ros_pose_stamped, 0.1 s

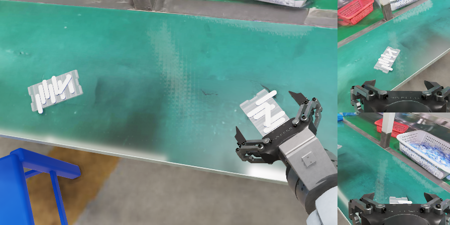R 435 -216 138, 72 34 -61, 54 -83 17, 103. L 375 300 137, 56 -35 -75, -67 -73 -16, 103. Camera 153 -201 861, 35 19 -92, 7 -98 -17
right_pose: {position: {x: 0.4348, y: -0.2164, z: 0.1380}, orientation: {x: -0.848, y: -0.292, z: -0.440, w: 0.049}}
right_gripper: {position: 0.1032}
left_pose: {position: {x: 0.3745, y: 0.3000, z: 0.1371}, orientation: {x: 0.862, y: -0.364, z: 0.348, w: 0.057}}
left_gripper: {position: 0.1032}

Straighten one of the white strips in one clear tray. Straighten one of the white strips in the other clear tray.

right_pose: {position: {x: 0.4417, y: -0.2280, z: 0.1344}, orientation: {x: -0.850, y: -0.360, z: -0.383, w: 0.032}}
left_pose: {position: {x: 0.3972, y: 0.2961, z: 0.1349}, orientation: {x: 0.847, y: -0.432, z: 0.306, w: 0.051}}
